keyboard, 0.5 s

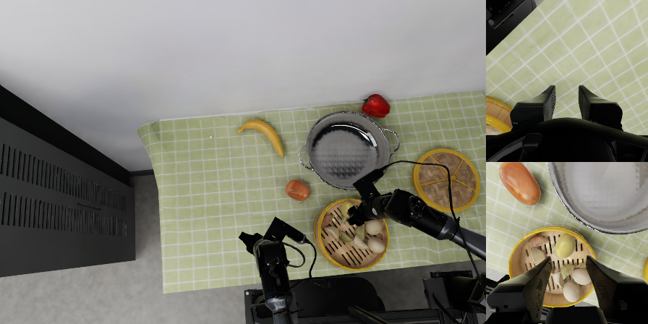R 347 937 109, -7 99 8, 86 2 51, 56. L 57 928 1, -1 100 9, -85 -6 52, 29. Camera 1058, 0 97 26, 100 0 0

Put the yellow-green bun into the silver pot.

R> a10 f26 w5 k4 e12 l1
